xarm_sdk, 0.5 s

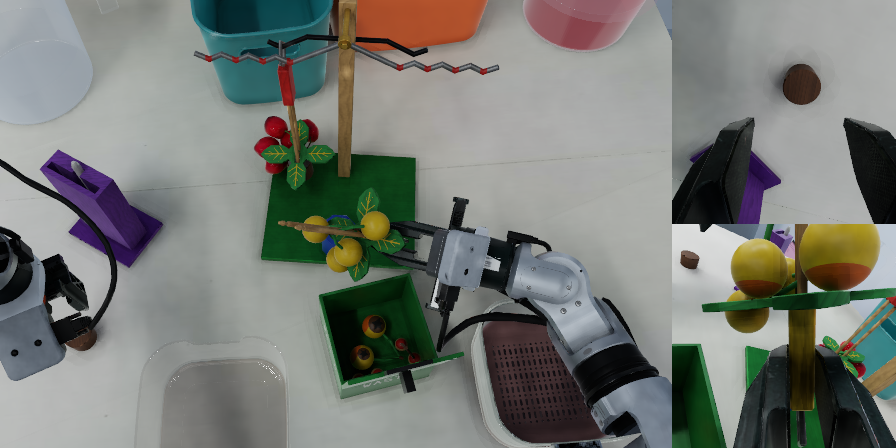R 338 -99 140, 40 91 -13, 82 -29 49, 12. L 300 239 93, 0 -2 -100, -34 94 -2, 51. Camera 80 -32 682, 45 -4 -89, -9 -100 0
right.set_servo_cartesian([337.5, -98.9, 140.3, 105.1, -59.6, 142.9])
right.set_gripper_position(120)
left.set_servo_cartesian([299.5, 239.5, 92.7, -178.7, -0.5, -159.9])
left.set_gripper_position(524)

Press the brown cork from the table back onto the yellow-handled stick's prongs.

right.set_servo_cartesian([337.5, -99.0, 140.2, 105.0, -59.6, 142.9])
right.set_gripper_position(0)
left.set_servo_cartesian([299.6, 245.2, 71.3, -180.2, -0.5, -159.8])
left.set_gripper_position(536)
